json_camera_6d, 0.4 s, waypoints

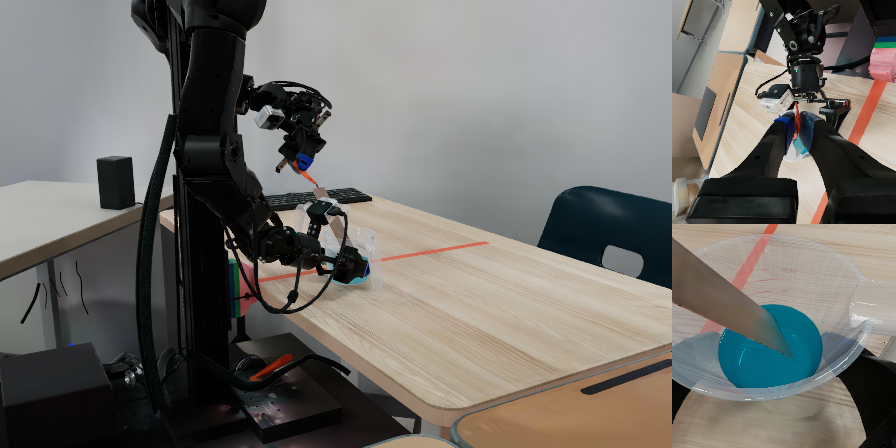R 25 71 1220, 70 21 68, 66 17 -73, 82. L -64 -98 1231, -1 67 -74, -61 58 53, 4. Camera 387, 0 -97 -24
{"right": {"position": [0.025, 0.071, 1.220], "rotation": [0.271, -0.962, 0.025, 0.663, 0.168, -0.730], "gripper": 0.082}, "left": {"position": [-0.064, -0.098, 1.231], "rotation": [-0.791, -0.460, -0.404, -0.612, 0.583, 0.535], "gripper": 0.004}}

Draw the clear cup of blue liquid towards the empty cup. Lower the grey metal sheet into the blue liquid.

{"right": {"position": [0.026, 0.071, 1.220], "rotation": [0.279, -0.960, 0.026, 0.663, 0.173, -0.728], "gripper": 0.076}, "left": {"position": [-0.060, -0.074, 1.223], "rotation": [-0.804, -0.433, -0.408, -0.593, 0.524, 0.612], "gripper": 0.000}}
